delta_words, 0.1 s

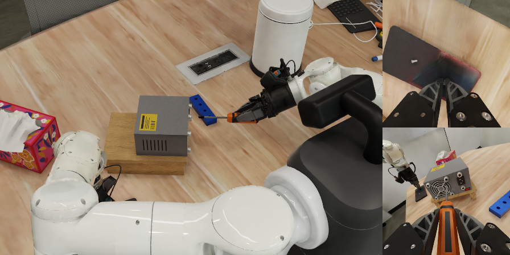R 130 928 939, -90 41 -14, 2 36 93, 24. L -236 1046 691, 0 100 0, -65 0 -76, 4. Camera 1072, 0 72 70, 100 -1 0

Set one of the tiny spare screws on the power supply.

R right 0 tipaway 0 close 24 L up 4 tipaway 0 close 4
